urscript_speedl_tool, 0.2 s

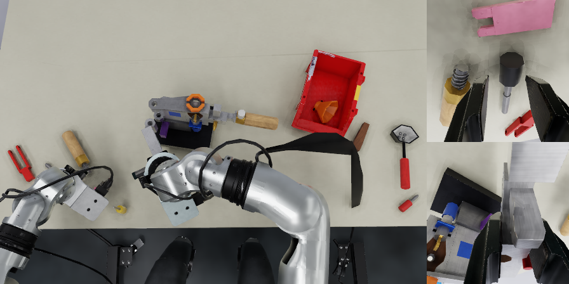R -91 699 135, -12 97 23, -90 0 -44, 20. L -298 797 118, -17 98 13, -59 1 -81, 34. Camera 823, 0 97 26, 100 0 0

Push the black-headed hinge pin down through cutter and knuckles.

speedl(in_tool([0.000, 0.000, 0.000, 0.00, 0.00, 0.00]), a=5) # right
rq_move(239) # right
speedl(in_tool([0.002, 0.001, 0.023, 0.00, 0.00, 0.00]), a=5) # left
rq_move(152) # left
